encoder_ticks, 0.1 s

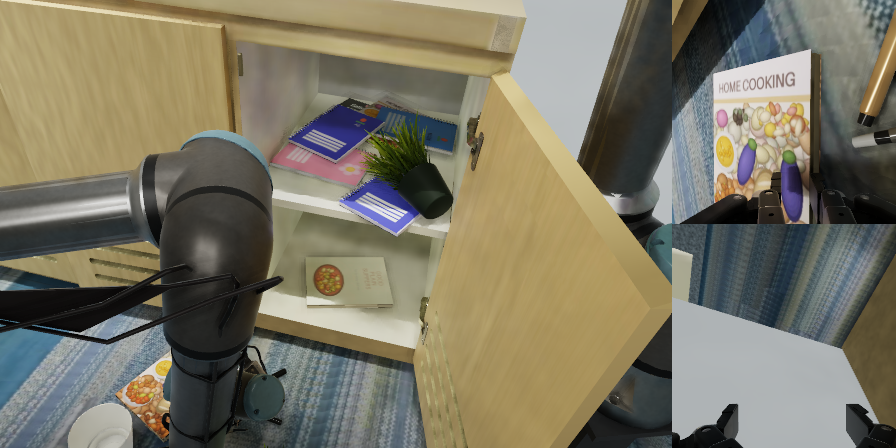R joints 15 -99 91 -91 -64 -71, 364 -852 870, 47 -2 -88, 2 100 -1, 88. L joints 1 -8 107 -157 -62 126, 264 169 30, 46 49 -74, -51 -54 -67, 26. Camera -326 -4 1006, 77 -13 -63, -11 -99 6
2223,920,3081,1010,1323,1240,88,2057,1960,3268,265,1341,3481,26

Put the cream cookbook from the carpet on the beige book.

2223,920,3081,1010,1323,1240,88,2063,1942,3287,262,1343,3486,26
